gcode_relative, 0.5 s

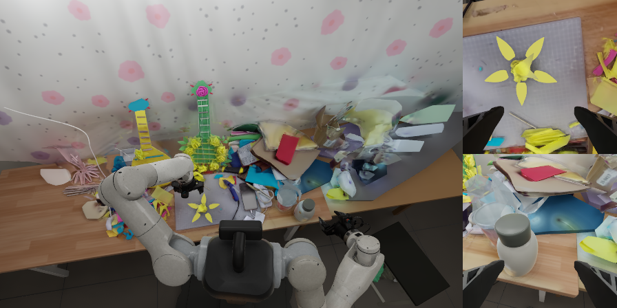R 253 -410 155, 75 31 -58, 38 -93 0, 82. L 368 235 149, 0 0 -100, -1 100 0, 81. Camera -153 11 1331, 53 2 -85, 3 -100 -1

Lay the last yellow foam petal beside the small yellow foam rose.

T2 G91 G1 X0.2 Y1.6 Z0.8 A0.1 B-0.1 C0.1 S82.4
